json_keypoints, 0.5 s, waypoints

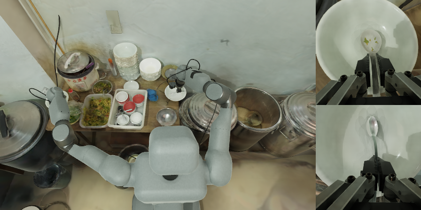R 667 -123 56, 21 -1 -98, 98 -7 21, 5. L 613 798 68, 39 39 -83, 86 -48 18, 10. Camera -144 43 1189, 52 0 -85, -3 -100 -1
{"right": {"points": [642.2, -121.9, 173.8, 654.8, -122.3, 53.8, 679.4, -124.1, 59.0]}, "left": {"points": [566.0, 751.2, 167.6, 625.9, 791.1, 70.5, 600.3, 805.4, 65.1]}}

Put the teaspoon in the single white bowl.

{"right": {"points": [642.7, -121.8, 162.9, 658.3, -122.4, 43.5, 677.8, -123.9, 47.7]}, "left": {"points": [565.4, 752.0, 154.2, 620.4, 794.6, 55.9, 603.2, 804.3, 52.5]}}
